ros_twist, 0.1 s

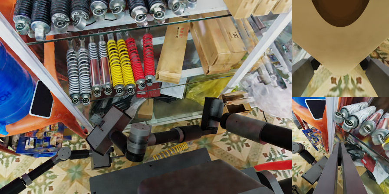R 398 167 517, 71 41 -58, 60 -77 20, 0. L 320 116 183, -4 -88 -47, -100 5 0, 52. Camera 93 44 1210, 44 -11 -89, -24 -97 0

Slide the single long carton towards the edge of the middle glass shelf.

right_twist: {linear: {x: 0.087, y: -0.112, z: 0.151}, angular: {x: -0.10, y: -0.57, z: -0.20}}
right_gripper: {position: 0.000}
left_twist: {linear: {x: 0.000, y: 0.000, z: 0.000}, angular: {x: 0.00, y: 0.00, z: 0.00}}
left_gripper: {position: 0.042}
